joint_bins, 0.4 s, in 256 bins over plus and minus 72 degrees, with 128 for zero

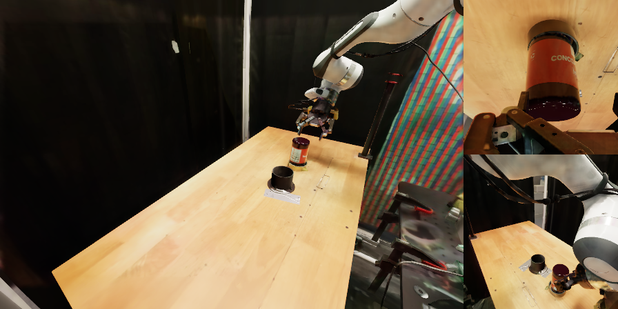R joints -6 32 -23 -103 49 104 -144, 570 -127 130, 2 63 -77, -100 1 -2, 89. Camera 350 660 472, 56 -67 -49, -77 -64 -1

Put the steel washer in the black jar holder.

149 81 136 81 74 167 194 254
